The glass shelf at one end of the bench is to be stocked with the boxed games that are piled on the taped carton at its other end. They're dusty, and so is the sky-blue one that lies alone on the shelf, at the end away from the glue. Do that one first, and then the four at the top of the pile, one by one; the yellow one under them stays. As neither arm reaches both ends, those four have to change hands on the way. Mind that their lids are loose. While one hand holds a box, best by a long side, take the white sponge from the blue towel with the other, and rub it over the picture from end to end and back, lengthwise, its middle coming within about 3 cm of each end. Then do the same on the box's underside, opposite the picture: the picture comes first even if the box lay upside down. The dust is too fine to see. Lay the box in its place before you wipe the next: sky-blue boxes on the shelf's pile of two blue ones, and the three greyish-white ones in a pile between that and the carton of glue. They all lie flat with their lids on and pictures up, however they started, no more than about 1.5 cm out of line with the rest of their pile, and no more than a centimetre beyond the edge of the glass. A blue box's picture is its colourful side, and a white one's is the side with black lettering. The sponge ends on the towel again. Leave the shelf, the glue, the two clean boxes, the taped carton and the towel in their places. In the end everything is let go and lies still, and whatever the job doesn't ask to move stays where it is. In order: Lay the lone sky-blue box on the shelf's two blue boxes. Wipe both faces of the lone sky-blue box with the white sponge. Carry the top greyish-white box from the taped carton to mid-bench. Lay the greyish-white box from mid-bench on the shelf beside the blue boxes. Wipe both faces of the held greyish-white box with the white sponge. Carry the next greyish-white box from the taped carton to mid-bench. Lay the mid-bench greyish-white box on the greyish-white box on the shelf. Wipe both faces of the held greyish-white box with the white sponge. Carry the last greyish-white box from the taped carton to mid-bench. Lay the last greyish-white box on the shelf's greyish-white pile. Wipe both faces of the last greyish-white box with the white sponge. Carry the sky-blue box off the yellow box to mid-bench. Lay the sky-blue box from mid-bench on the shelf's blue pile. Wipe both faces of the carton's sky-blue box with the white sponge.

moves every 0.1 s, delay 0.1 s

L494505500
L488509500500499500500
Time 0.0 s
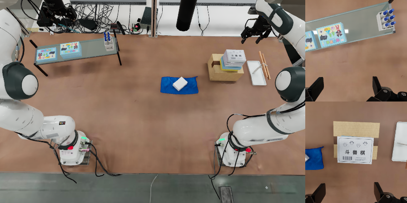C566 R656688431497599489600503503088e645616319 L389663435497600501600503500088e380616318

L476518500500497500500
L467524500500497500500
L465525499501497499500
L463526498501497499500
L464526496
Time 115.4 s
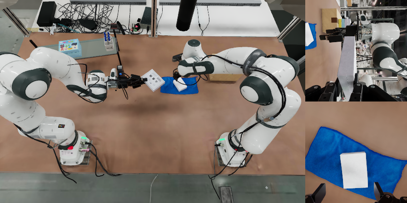C566 R563759412498600497591503540088e614624328 L500719383600500508500400500025e391619326

R503499503503496498500
R503499503503497498500
R502500503503497499500
R502500503503498499500
R502500503503498499500
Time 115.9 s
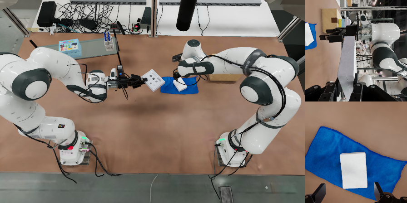C566 R563759412499600498591502541088e614624328 L500719383600500508500400500025e391619326

R502500502502498499500
R502500502502498499500
R502500502502498499500
R502500502502498499500
R502500502502498499500
R502500502502498499500
R502500501
hold
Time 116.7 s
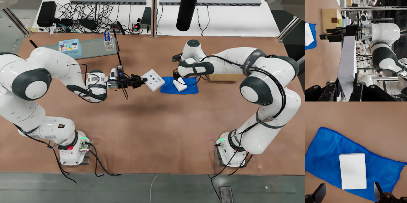C566 R564759412499600499591501542088e614624328 L500719383600500508500400500025e391619326

hold
hold
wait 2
R501507499
R501514498500499500500
R502527497500498500500
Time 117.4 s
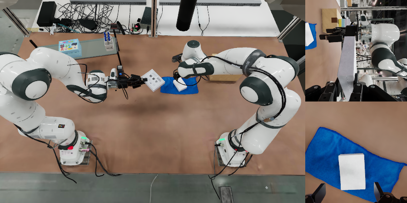C566 R564760412500600500590500543088e614624328 L500719383600500508500400500025e391619326

R501535497
R500538498500497500500
R497530498499497501500
R496525499498498502500
R495520500498498503500
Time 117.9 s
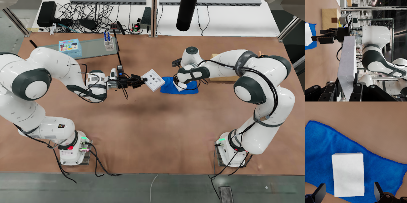C566 R566770411502600501590497544088e610627331 L500719383600500508500400500025e391619326

R495517501498499503500
R495516501498499503500
R495515501498499503500
R494513501498499503500
R494512501498500503500
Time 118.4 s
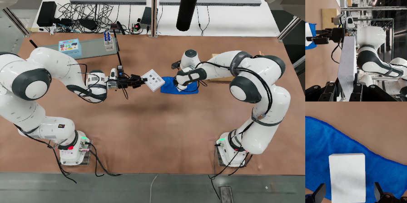C566 R566776411502600502589497545088e607630333 L500719383600500508500400500025e391619326

R494512501498500503500
R494513501498500503500
R494510502498500503500
R495508502498499503500
R494505502498499503500
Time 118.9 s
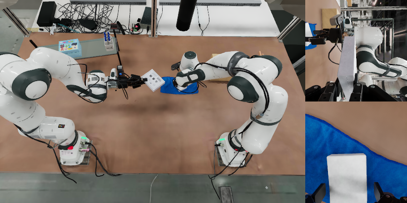C566 R566779411503600502589497545088e606631334 L500719383600500508500400500025e391619326

R494504502498499503500
R494503502498500503500
R494503502498500503500
R494503502498500503500
R494503502498500503500
R494503502498500503500
R495503502498499503500
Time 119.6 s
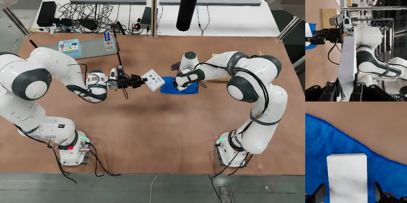C566 R566779411502600501589498545088e606631335 L500719383600500508500400500025e391619326

R496503503
R498502502
R498501501
R498501500
R498500499
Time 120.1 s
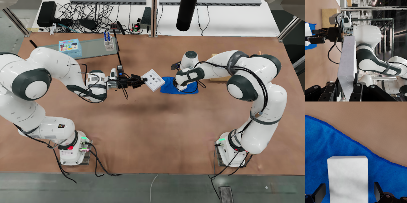C566 R565780412500600500589500546088e606632336 L500719383600500508500400500025e391619326

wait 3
R499500499499500500460
R499500500499500500460
R499500500499500500460
R500501499499500500460
R500501499499500499460
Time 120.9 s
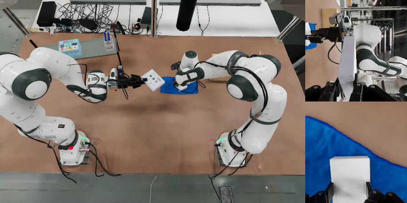C566 R565779412499600500589501546059e606632336 L500719383600500508500400500025e391619326

R500501499499500499460
R500501499499500499460
hold
hold
R501500498
R501500498
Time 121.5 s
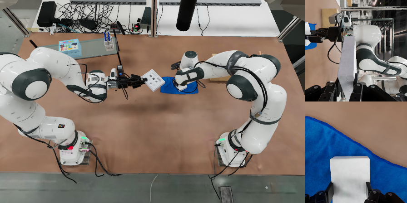C566 R564780412499600500589501546059e606632336 L500719383600500508500400500025e391619326

hold
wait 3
R501494499
R501487499
R500469499
R499451498501499500490
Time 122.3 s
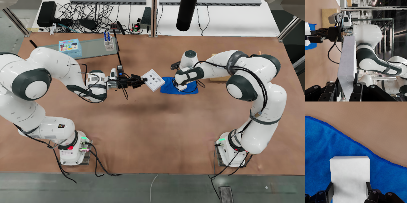C566 R564779412500600499589501546059e607631335 L500719383600500508500400500025e391619326

R499432497501498500490
R499419494502498500490
R499413491502497500490
R500413490502497500490
R500416489502497500490
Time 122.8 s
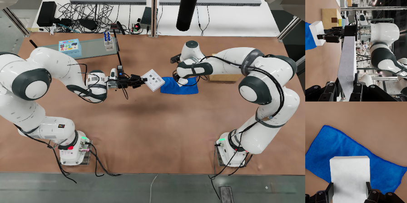C566 R562757412500600498587501550059e615624328 L500719383600500508500400500025e391619326

R500419490502497500490
R500422491502497499490
R499423492502497499490
R495424491502497499490
R492425489502497499490
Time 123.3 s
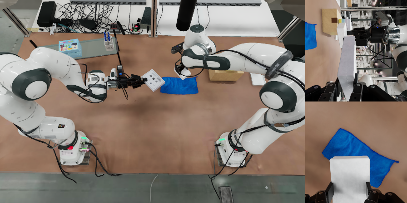C566 R560726408499600498583502555059e627617318 L500719383600500508500400500025e391619326

R484430483502497499490
R477436477502496499490
R471451473503497499490
R469465471503497498490
R471476473503498498490
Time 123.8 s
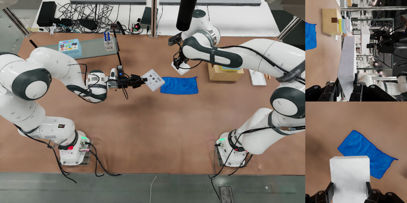C566 R551705401498600497580503560059e631615313 L500719383600500508500400500025e391619326

R471486473503498498490
R470491474503499498490
R469495474503499498490
R467499473502499498490
R466502474502499498490
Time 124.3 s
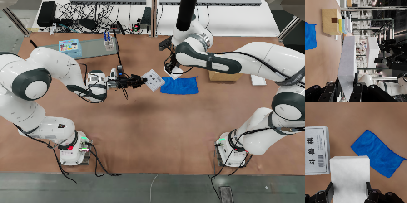C566 R538701389498600498577503563059e629615311 L500719383600500508500400500025e391619326

R466504477502499498490
R470510481
R475513486502500499490
R480515491
R484512496503501500490
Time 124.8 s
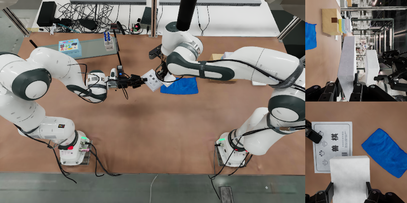C566 R528704379500600497575502566059e625616311 L500719383600500508500400500025e391619326

R488512500503501501490
R492511502503501501490
R494510503503502501490
R496511503503502501490
R497511502503502501490
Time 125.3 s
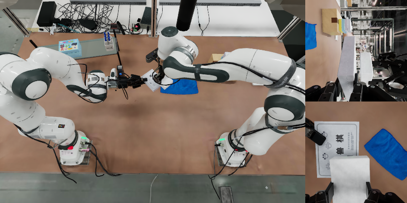C566 R524709378501600497575501566059e622617312 L500719383600500508500400500025e391619326

R498510501503502501490
R498509501503502501490
R498508501503502501490
R498506501503502501490
R498504501503501501490
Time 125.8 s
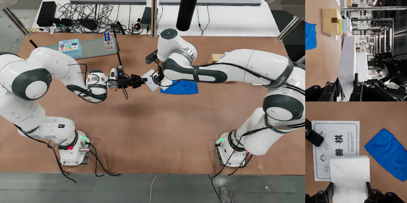C566 R524711378501600497575501566059e621617313 L500719383600500508500400500025e391619326

R498503501503501501490
R498503501503501501490
R499503501503501501490
R499503501503501501490
R499502501503502501490
R499502501503501501490
R499502501503502501490
R499502501503501501490
R499502501503501501490
R499502501503501501490
R499502501503501501490
R498502502503502501490
R497502502502503500490
R493502507502503500490
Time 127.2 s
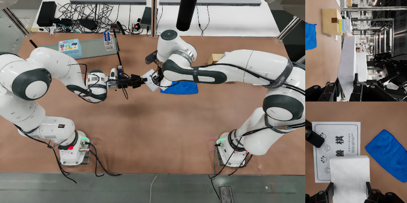C566 R523712378500600498575501566059e621617313 L500719383600500508500400500025e391619326

R489502512502503500490
R482502521
R477501528
R473502534
R472502538
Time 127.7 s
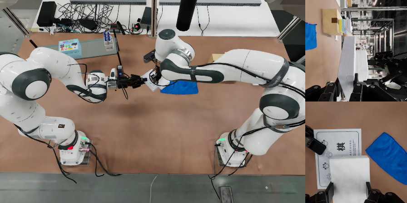C566 R520712381499600499577501564059e618618315 L500719383600500508500400500025e391619326

R473502539
R474502539
R475502539
R475503538
R478503533
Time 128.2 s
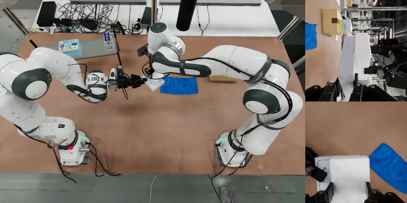C566 R511712392499600501578501563059e609624321 L500719383600500508500400500025e391619326

R481503528
R488502519
R493502512
R503502502
R510502494
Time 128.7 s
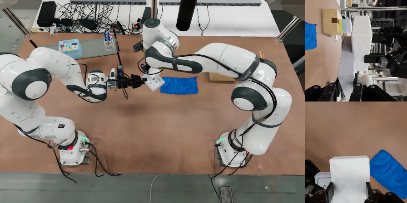C566 R506712398500600501578500563059e603628325 L500719383600500508500400500025e391619326

R518502485
R525502478
R531502471
R535502466 L498500504
R536502464 L497500505
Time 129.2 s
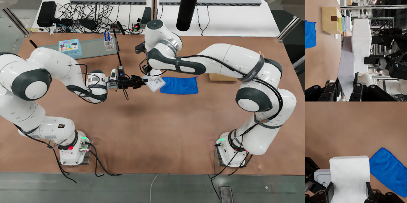C566 R510712393499600501578500563059e607625322 L501719381600500507500400500025e391619326

R535502465 L497500505
R529502471 L497500505
R526502474 L497500505
R522502479 L497500505
R518502482 L497500505
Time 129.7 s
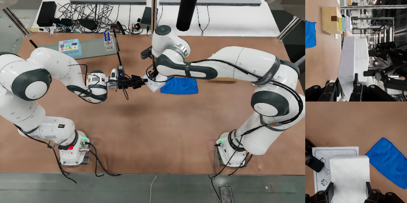C566 R517712385499600499577501564059e615620317 L501719382600500507500400500025e391619326

R516502484 L497500504
R515502485 L499500503
R513501488
R513501488
R513501488
